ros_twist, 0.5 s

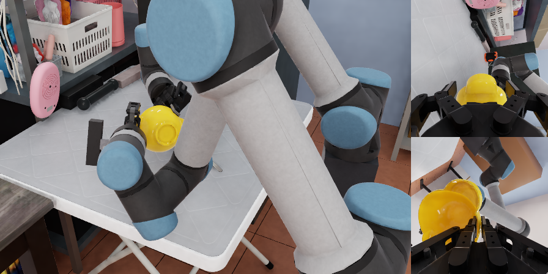R 453 -37 194, -52 85 8, -60 -43 67, 7. L 523 47 180, 32 -89 -33, -3 -36 93, 85. Camera 142 813 704, 22 -81 -54, -96 -26 1

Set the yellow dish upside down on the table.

right_twist: {linear: {x: 0.000, y: 0.000, z: 0.000}, angular: {x: 0.00, y: 0.00, z: 0.00}}
right_gripper: {position: 0.000}
left_twist: {linear: {x: 0.001, y: -0.003, z: -0.002}, angular: {x: 0.00, y: 0.00, z: 0.00}}
left_gripper: {position: 0.045}
